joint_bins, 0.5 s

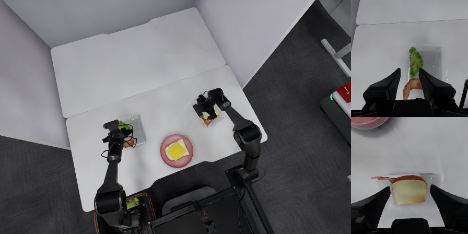R joints 5 121 -93 5 67 -97, 417 -258 87, -1 11 -99, 99 16 1, 99. L joints -8 110 -73 19 32 -25, 461 264 117, 49 10 -87, 3 -99 -10, 45. Camera 142 34 1103, 28 -11 -95, -35 -94 0

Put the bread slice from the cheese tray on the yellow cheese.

129 124 138 128 121 129 255 128 128 128 128 128 128 114
